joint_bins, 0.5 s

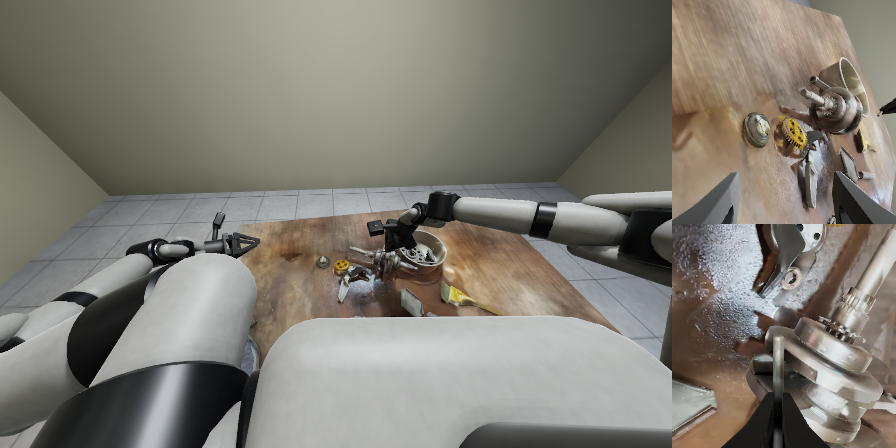R joints -48 51 -67 -107 2 33 -54, 453 -116 155, -2 27 -96, 100 9 0, 4. L joints 11 74 4 -97 81 37 -56, 464 321 181, 47 -82 -33, -34 -51 79, 44. Torso joints 680. Base. Camera 62 60 679, 70 0 -72, -1 -100 0

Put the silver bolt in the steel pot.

133 132 147 149 139 128 129 0 128 128 128 128 128 128 128 130 128 128 128 128
